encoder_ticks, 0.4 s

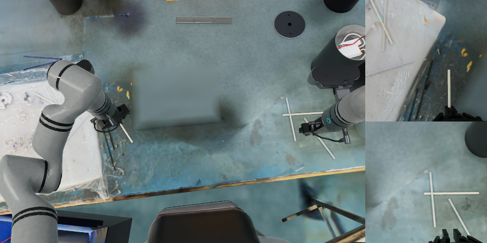R joints 30 59 -106 -101 -98 -97 217, 275 -339 62, 0 0 -100, -4 -100 0, 15. L joints -58 -98 92 75 133 115 -246, 369 189 52, 1 1 -100, 48 -88 0, 3. Camera 148 -18 840, 24 3 -97, -10 -99 -6
2385,2720,843,898,929,945,4512,15,1392,933,3095,2905,3563,3360,-749,3

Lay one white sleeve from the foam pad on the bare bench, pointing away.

2422,2759,815,946,899,956,4490,15,1321,886,3187,2903,3517,3321,-747,0
